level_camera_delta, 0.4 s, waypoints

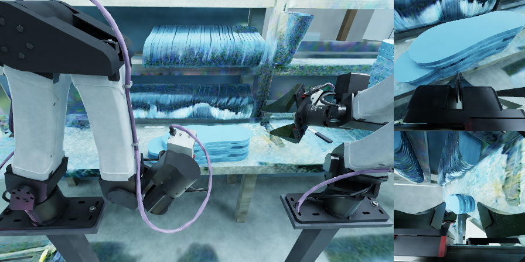R 224 300 507, -64 31 70, 47 88 4, 87. L -24 395 405, 29 21 93, 95 5 -31, 0. Camera 407, 1 56 83, 100 -1 0

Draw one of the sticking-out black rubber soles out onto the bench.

R500500500500501500500 L498500498500500500500
